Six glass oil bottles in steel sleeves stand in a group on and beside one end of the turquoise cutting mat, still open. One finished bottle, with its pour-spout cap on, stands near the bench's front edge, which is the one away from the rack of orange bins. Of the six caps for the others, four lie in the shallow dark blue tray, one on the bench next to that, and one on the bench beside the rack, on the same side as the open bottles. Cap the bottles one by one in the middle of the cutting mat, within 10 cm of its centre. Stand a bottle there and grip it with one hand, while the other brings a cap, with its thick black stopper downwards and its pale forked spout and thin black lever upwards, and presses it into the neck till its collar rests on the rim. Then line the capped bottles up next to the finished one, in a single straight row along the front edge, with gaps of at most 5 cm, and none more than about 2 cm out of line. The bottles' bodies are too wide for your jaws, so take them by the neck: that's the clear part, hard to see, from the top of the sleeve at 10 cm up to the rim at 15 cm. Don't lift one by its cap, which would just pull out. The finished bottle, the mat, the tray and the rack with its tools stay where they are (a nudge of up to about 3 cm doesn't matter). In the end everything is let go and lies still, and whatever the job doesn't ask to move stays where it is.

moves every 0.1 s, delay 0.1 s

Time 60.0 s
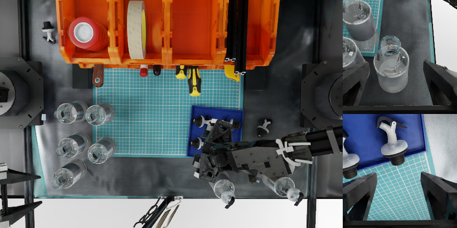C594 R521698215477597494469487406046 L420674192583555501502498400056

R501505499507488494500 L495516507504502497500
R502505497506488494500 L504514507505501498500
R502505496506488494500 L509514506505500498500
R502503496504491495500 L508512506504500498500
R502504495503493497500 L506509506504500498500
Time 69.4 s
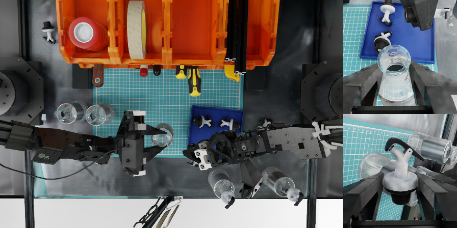C594 R512681214424560476442420484031 L499680222584554500499501400026

R493498501481512505490 L499517500
R494499501481511505490 L498515501
R495502501481511505490 L497511502
R495501502480511505490 L498509502
R495501502480510504490 L497506502
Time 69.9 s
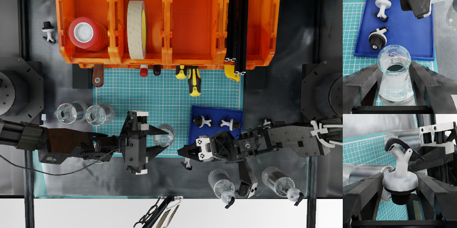C594 R508676214413542475453414519031 L500685221585553498497501400026

R495501501480509504490 L497504502
R496501501480509504490 L497502502
R497501502479509504490 L497503503
R499500501479508505490 L497503502
R499500501479507505490 L497503503
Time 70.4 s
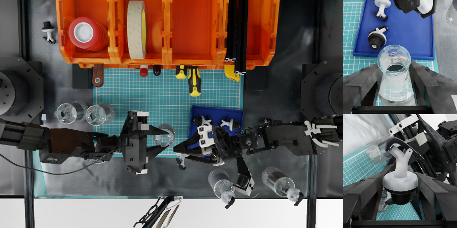C594 R505672215406525477466421552031 L500686221585553498497501400026

R500500501478506505490 L497503502
R500500501479506505490 L497502501
R500499502479505505490 L497503501
R501500502479505505490
R501500503478505505490
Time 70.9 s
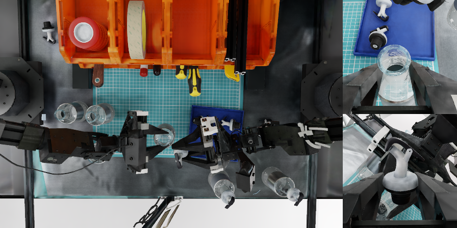C594 R504667217402507481481440578031 L500686221585553499498500400026

R501500503479504506490 L498502501
R500500504479504506490
R500500504479503506490
R499500505479503506490
R498499504479503507490
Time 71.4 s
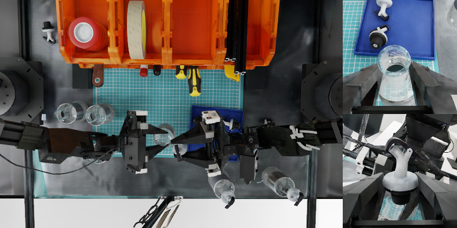C594 R503664220401491489493468595031 L499686222585553499498500400026

R495501504479503508490
R492502504479502509490
R489507502486501506490
R487510501492501504490
R488512500495501502490
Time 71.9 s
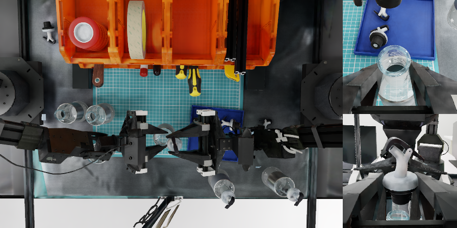C594 R499663222403477498499496600031 L499686222585553499499500400026

R489512501497500501490
R491510501498500500490
R492510502498500500490
R493510502497500501490
R493510501
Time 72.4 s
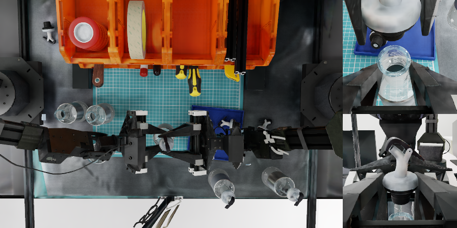C594 R495665222403475500499501600031 L499686222585553499499500400026

R494509501
R496507501
R499507501
R500505500
R500504500
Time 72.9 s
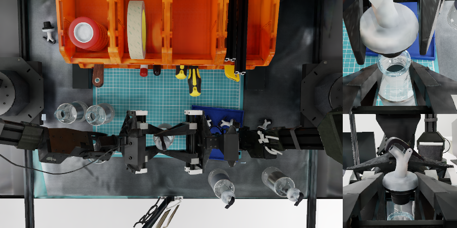C594 R493667222403474500500502600031 L499686222585553499499500400026

R500505500
R500506500
R500504501
R500502501
hold
hold
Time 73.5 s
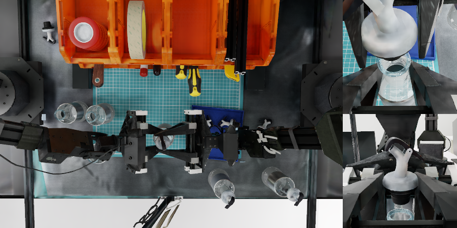C594 R493668222403474500499502600031 L499686222585553499499500400026

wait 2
R500503499500500497490
R499507498500500493490
R500506499501500493490
R501500499501500497490
R502495499
R503495499
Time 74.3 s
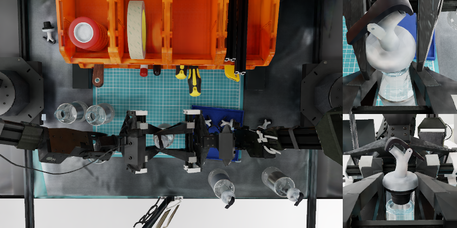C594 R492671222402481500500502600031 L499686222585553499499500400026

R503494500
R503494499
R502495499
R501497498
hold
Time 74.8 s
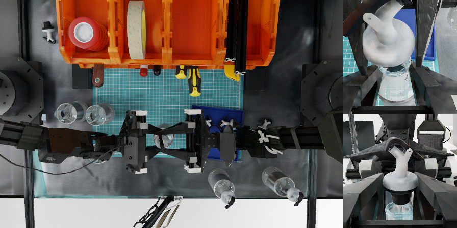C594 R493670223402480500500502600031 L499686222585553499499500400026

hold
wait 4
R501501499501500501490
R501503498502500502490
R501507499
R500512500
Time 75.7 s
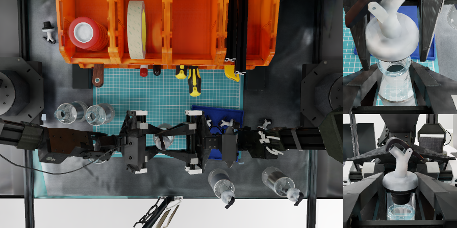C594 R493669222402478500500501600031 L499686222585553499499500400026

R499517500
R499517500
R499516500
R498514500
R498515500
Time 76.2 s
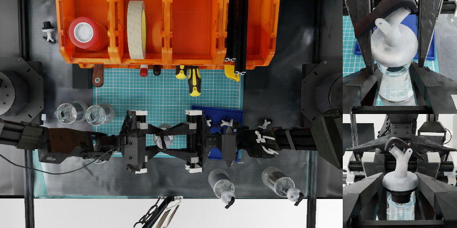C594 R493672222403478500500499600031 L499686222585553499499500400026

R499517500
R499515500
R499512500
R499511500
R499510500
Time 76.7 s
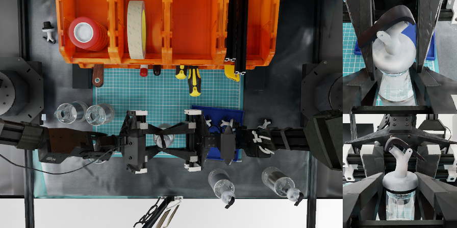C594 R493675222403477500500499600031 L499686222585553499499500400026

R499509500
R499509501
R499509501
R499508500
R499508500
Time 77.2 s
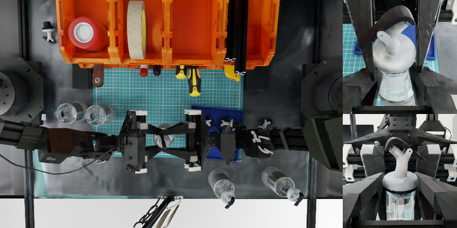C594 R493675222403476500500499600031 L499686222585553499499500400026

R500508500
R500508500
R499507501
R500508500
R500508500
R499508501
R499508501
R500508500
R500504500500500499516
R499500501500500500516
R499501501500500500512
R499500504
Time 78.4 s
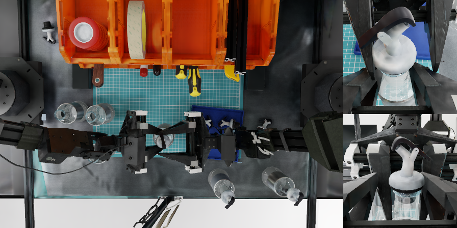C594 R493675220403476498498499600045 L499686222585553499499500400026

R513500506
R529500506
R530498505
R528492501505500499500 L504491500
R527492503510500497500 L508482498
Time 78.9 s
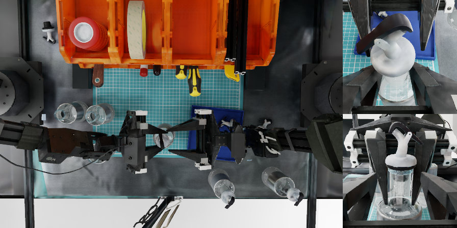C594 R501678222402479499499498600046 L499686222585553499498500400026

R521494504515499494500 L507483498
R516496502518498492500 L506485500
R511498501520497491500 L507484500499498496490
R509500502520497492500 L506484499499499496490
R507501502520497492500 L507484499499500496490
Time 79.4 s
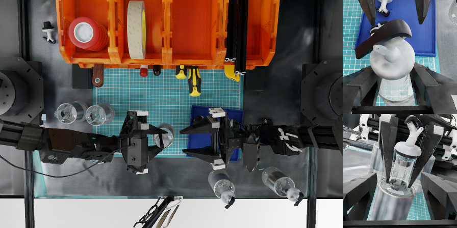C594 R509679221401493492494473596046 L499686222582557500499501400026

R506501503520496492500 L506485498500500496490
R506501502520496492500 L506486498500500496490
R505502503520495492500 L504489497
R506502502520495493500 L502493497
R506503503520495493500 L501496497
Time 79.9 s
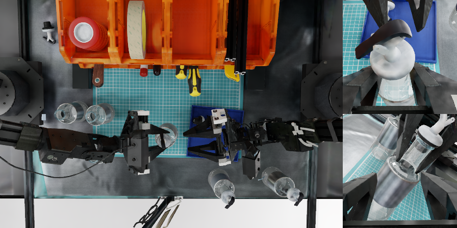C594 R512682220402512485480446582046 L501683222584554500500501400026

R505502503520494493500 L502492498
R505503504520493493500 L502488498
R505503505520493493500 L505483491499502500490
R505504505519493493500 L509479484498502501490
R504502504517494494500 L514483473498504501490
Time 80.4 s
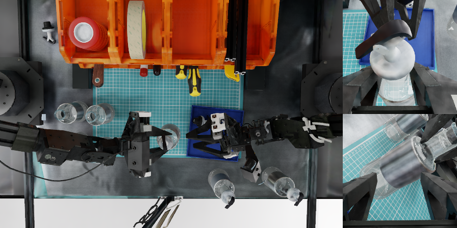C594 R515686220407531480463427557046 L502678221584554500498502400026

R503500504515495495500 L518488465497505500490
R501497503512495497500 L519495463498505501490
R499496503511495497500 L519504463499506502490
R498496504512494497500 L519506462499506502490
R498496504512494498500 L519506463499506502490
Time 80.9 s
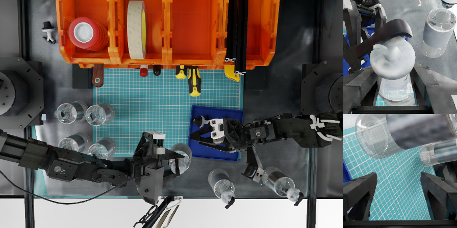C594 R518689220414546480450421535046 L510671207585553493491501400026

R498496504512494498500 L518509462499506502490
R497495504511495498500 L517509464499506501490
R497495503509495498500 L515510469500505501490
R496494503506497499500 L511510477500504501490
R496494504508496499500 L508513483
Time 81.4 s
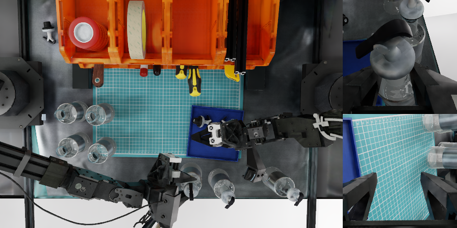C594 R520691221420556480441421514046 L517673194584553487484501401026

R497495504509495498500 L506515487
R497495504509495498500 L505516489
R496494503506496499500 L503514491500502501490
R495493503505497499500 L502512494
R495493503505496499500 L502513495
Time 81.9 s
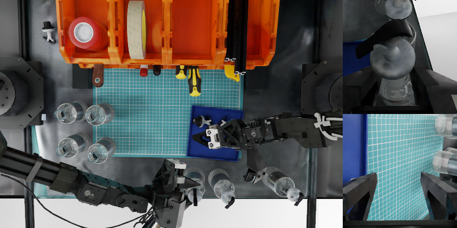C594 R521693222425564481436424498046 L519677190584553486483501402026

R495493503506496499500 L502513496
R495493503506496499500 L502514496
R495493503505497500500 L501513497
R494492503 L501510497
R493491502 L500507497
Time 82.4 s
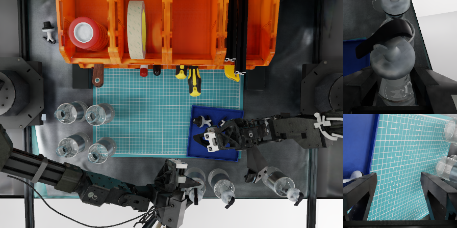C594 R522694222430569481432428485046 L520680189584553485482501402026

R494491502 L500506498
R493491502 L500506498
R494492502 L500506498
R494493502 L500506498
R497496501 L500505498
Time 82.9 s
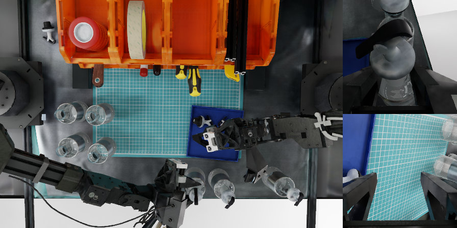C594 R521692222429568482433427486046 L520681189583553485482501402026

R498497500 L500502499
hold
hold
hold
hold
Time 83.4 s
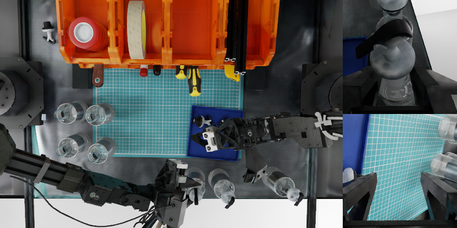C594 R520691223429568482434426486046 L520682188583553485481501402026

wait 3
L499500500500500504490
L499501500501500508490
L501507500500499507490
L502512499498498504490
L502516499
L503514499
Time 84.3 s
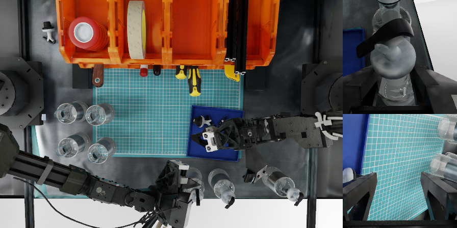C594 R520691223429568482434426486046 L519684188579560486481501402026

L503507500500501499533
L502504500500501499533
L500504501500501500523
L500504503501500501505
R501503500505496497500 L500503503
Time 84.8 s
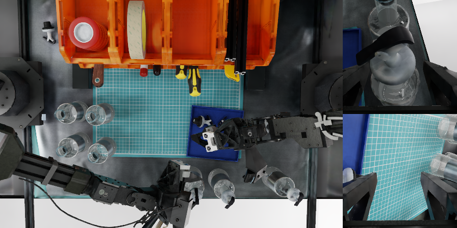C594 R520691223429568482434426486046 L520686187579559485481500402056

R501505500509492495500 L500503503
R501507500511490493500 L492497504
R501508501512489493500 L484492506
R502510501512489492500 L472483506
R503511502512489492500 L466473505
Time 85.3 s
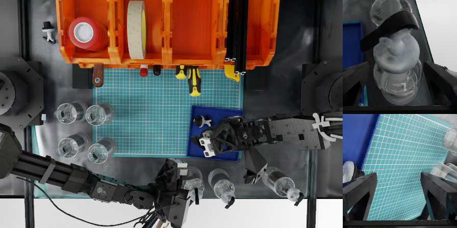C594 R520692222436575483432434468046 L517687189578560486481501402056

R503509502508493494500 L474479502
R502508502506494495500 L470485499500499500500
R502508502506493495500 L463489500501497501500
R502509502507493494500 L456487500501497501500
R502508502505496495500 L467490499
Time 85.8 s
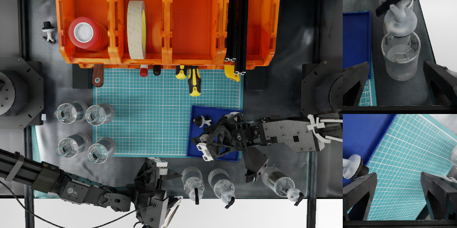C594 R520694223443581484433444451046 L505679191579560488484502401056

R502507502505495495500 L467493501501497500500
R502507502506493495500 L463494503501496501500
R503508503506492494500 L456492503502495501500
R502507503504495495500 L466495500501497501500
R502507502504495495500 L466497501501497500500
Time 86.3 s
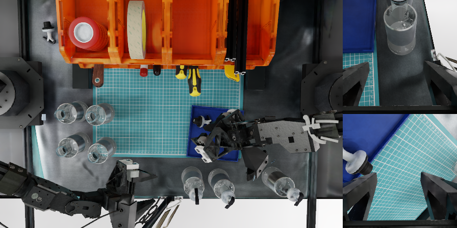C594 R521695223449585486436452441046 L490675191579560493489503401056

R503508503506494495500 L463498504501496500500
R503507502507493494500 L457496505502496500500
R502507502505494495500 L467498503
R503507502505494495500 L467500505502498501500
R502506503505493495500 L463501507502497500500
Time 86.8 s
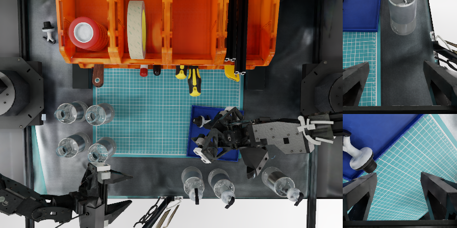C594 R521696224455589488439460432046 L476673193580560498495503400056

R503506504506492495500 L456500508502496500500
R503507503505494495500 L467502504
R503507503505494495500 L468502507501498500500
R503506503505493495500 L464503510
R504506504506492494500 L457502511502498499500
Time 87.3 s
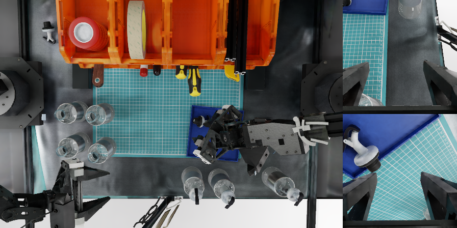C594 R521696224461592490444468423046 L462671196581559501499503400056

R503506503505494495500 L467503507
R503506504505494495500 L468505509503499500500
R503507504505492494500 L465505513502498500500
R503507505506491494500 L459505514502498499500
R503506504504494495500 L470505510
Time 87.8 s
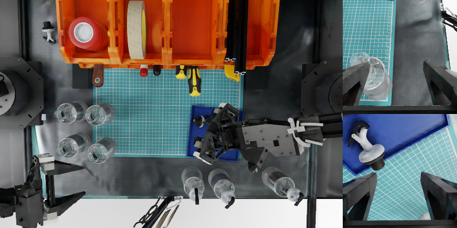C594 R522697225468594492451476416046 L447670199582557503502502400056

R504506504505494495500 L471506513
R503507505506492494500 L467507518502499499500
R504507505506491493500 L463507517
R504507505506490493500 L463509519502501498500
R504507506506489493500 L466511521502501498500
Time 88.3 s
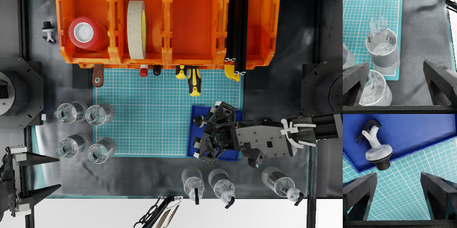C594 R522698227475597495460485410046 L433670204583556503503500400056

R504507506506491493500 L471511520503502498500
R503507506506491493500 L478512519504502499500
R503507506505491494500 L485514519504501499500
R503506506505492495500 L489514517504501498500
R503506506505494495500 L491512515504501498500
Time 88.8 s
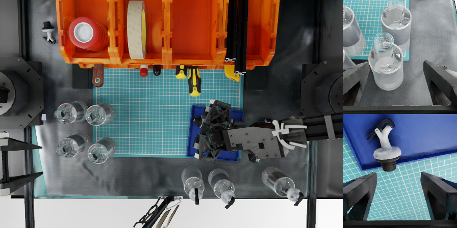C594 R522699228482598499472494404046 L422673211584554500501498400056

R503505504503496496500 L495509511504501499500
R503507504502497496500 L500508509504501499500
R501507504502497497500 L504509507504500499500
R501508504502498497500 L507510506504500499500
R501508504502498497500 L508510506504500498500
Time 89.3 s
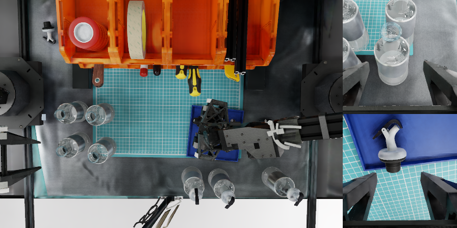C594 R522701229485599501477498403046 L421676213584555498500497400056

R502508504502497497500 L508510507504500498500
R502507504502497498500 L507509506505500498500
R502505504502498498500 L505507505505500499500
R503504503 L503505506505500499500
R503503502 L502505506505500499500
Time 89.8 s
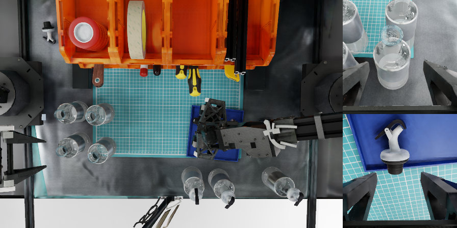C594 R522702230486599502479499402046 L423678214584554498500497400056

R503504502 L502505506505500499500
R502503502 L502504505505500499500
R503503502 L501503504504500499500
R502502501 L500502503
L500501502
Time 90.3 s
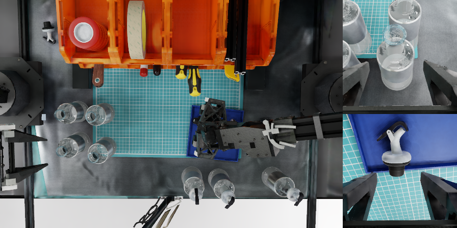C594 R522703230487599503480500402046 L424678215584554500500500400056

hold
hold
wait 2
R501514501500500501500 L510507500
R500526501500499502500 L520514500
R501529502 L526517502
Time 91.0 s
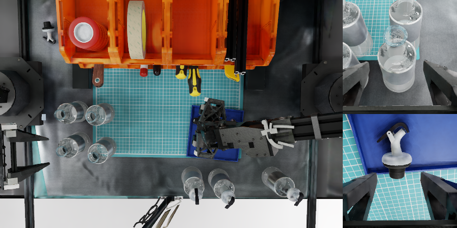C594 R522705230487599503481500402046 L425680215585553500499501400057

R501524502 L526516502
R502516502 L520513501499500500493
R502511501 L515510500499500500493
R502506501 L508506500499500500492
R503504501 L504503500499500500495
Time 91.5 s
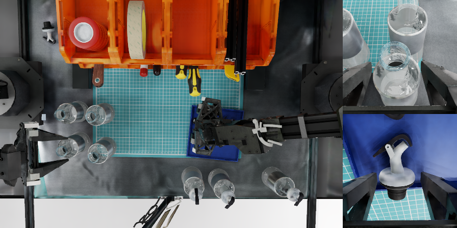C594 R521713231486599503482500402046 L434686215585553501500502400050

R503502501500501500492 L502500500499499500487
R504502501500501499492 L501500501499499501489
R503502501500501499495 L501500501499499501494
R503501500
R503501501
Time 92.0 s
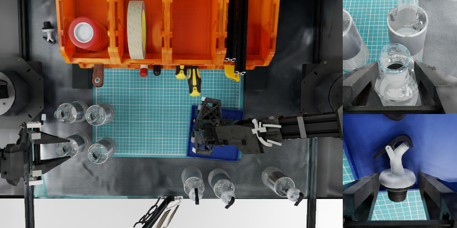C594 R521713231486599503482500402039 L435687215585553500500502400036

R502501501
R501501501500500500481 L500499500499500500478
R500501500500500500481 L500499499499500500478
R500500500500500500489 L500500499500500500487
R500500500500500500489 L500500499500500500489
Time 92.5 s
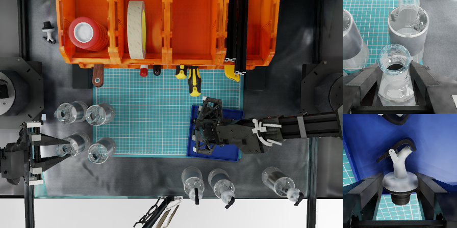C594 R522714231486599503481500402031 L435686215585553500500501400026

R500500499500500500489 L500500500500500500489
L500500499500500500489
R499488499500501501490 L500496499
R499479499 L500494500
R498478499499501502490 L500493499
R493474495495507506490 L501488498
R490471490492513510490 L501484498
R490473488490516511490 L501479499
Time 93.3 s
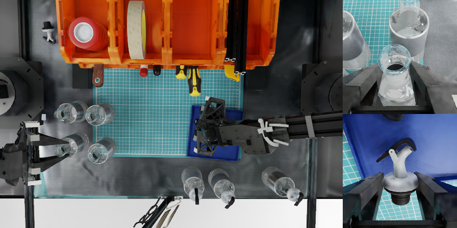C594 R522708230485599502475498403031 L435684215584554501500502400026

R492478488490517512490 L501477499
R495486492493511508490 L501483499
R497490495497504505490 L501491498
R499494496 L501496498
R499495496 L501496498
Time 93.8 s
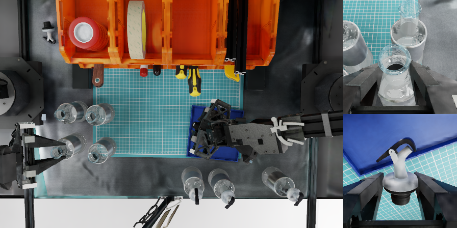C594 R520703228474597496459485410031 L435679216584554501500501400026

R499495496 L501497498
R499494496 L501497498
R499495497 L501497498
R499497498 L501498499
R500499499
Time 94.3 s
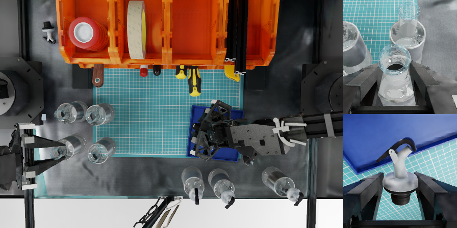C594 R520702228473596496459485410031 L435678215584554501500501400026

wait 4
R498497497496506503490
R495494494492512507490
R494492492489516509490
R494492490488516509490
R495492490488516509490
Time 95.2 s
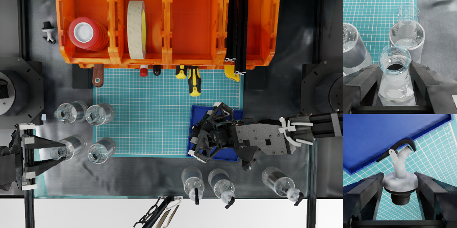C594 R518699225464593491449473419031 L435678215585553500500501400026

R494491492488516509490
R494490492487516509490
R494490492487516509490
R494490492486516509490
R494490492486515509490
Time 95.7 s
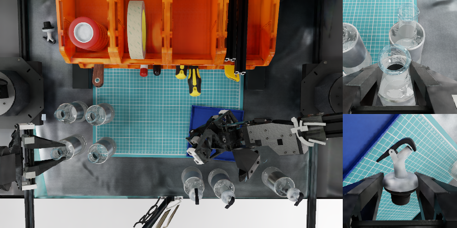C594 R516695222448584486436451441031 L435678215585553500500501400026

R494490494485515509490
R494490494485515509490
R494490495486513508490 L496485500
R495490495487511508490 L492471500500499500490
R496492496489509506490 L490468499
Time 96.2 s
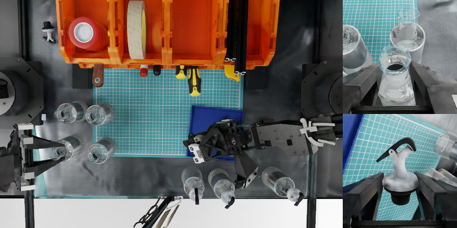C594 R513690219434573481434432468031 L435675215585553501500501400026

R496494498489509505490 L495466502499497500490
R496494497489508505490 L500464505500496500490
R496493497489508505490 L504460507499495500490
R497495498492506504490 L503471506499495500490
R497495498492506504490 L508472508499494500490
